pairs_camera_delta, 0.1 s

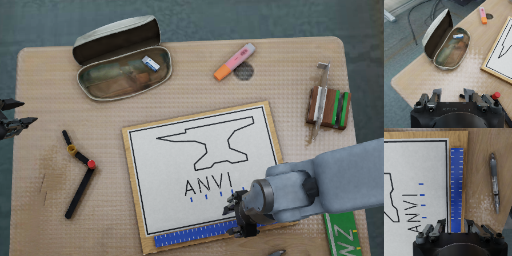R 75 201 1247, -30 32 90, 18 95 -27, 35. L -341 -33 1214, 43 -14 89, 68 71 -21, 43. Camera 1324, 0 -29 -96

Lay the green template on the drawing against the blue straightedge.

R: position x=+0 y=+4 z=-2 rotation rx=-0.4 ry=-0.1 rz=-0.4 grip=+1 | L: position x=+0 y=+0 z=+0 rotation rx=-0.1 ry=-0.1 rz=-0.1 grip=+1
